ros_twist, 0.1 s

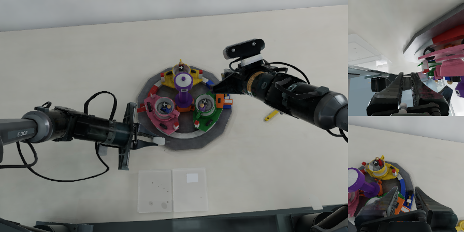R 374 -143 149, 69 22 -69, 29 -96 -2, 32. L 230 71 82, 1 -78 -62, 97 -13 18, 16. Camera 2 0 695, 43 2 -90, -4 -100 -4

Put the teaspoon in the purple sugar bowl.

right_twist: {linear: {x: 0.011, y: -0.104, z: -0.011}, angular: {x: 0.05, y: 0.23, z: -0.64}}
right_gripper: {position: 0.032}
left_twist: {linear: {x: 0.000, y: 0.000, z: 0.000}, angular: {x: 0.00, y: 0.00, z: 0.00}}
left_gripper: {position: 0.000}
